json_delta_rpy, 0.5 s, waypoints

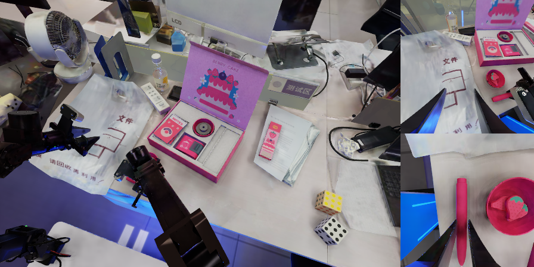R 278 101 22, 4 36 -93, 100 -8 2, 18. L 346 294 170, 72 -26 -64, -34 -94 0, 47. Camera 119 -162 756, 50 16 -85, 31 -95 0

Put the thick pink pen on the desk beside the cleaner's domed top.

{"right": {"position": {"x": -3.6, "y": 3.1, "z": -0.7}, "rotation": {"roll": 0.8, "pitch": 0.7, "yaw": 0.8}, "grip": 0.06}, "left": {"position": {"x": 0.0, "y": 0.0, "z": -0.2}, "rotation": {"roll": 0.0, "pitch": 0.0, "yaw": -0.1}}}
